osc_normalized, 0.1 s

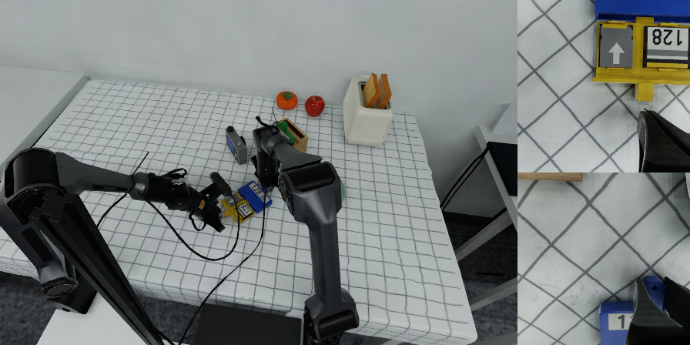R 379 -119 18, 2 -3 -100, -70 -72 1, 20. L 244 8 25, 28 -26 -92, -69 -73 0, 0. Camera -158 -172 766, 61 9 -78, 16 -99 1

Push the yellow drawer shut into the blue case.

[0.000, 0.000, 0.000, 0.000, 0.000, 0.000, 1.00, 0.005, -0.003, -0.007, 0.000, 0.000, 0.000, 1.00]
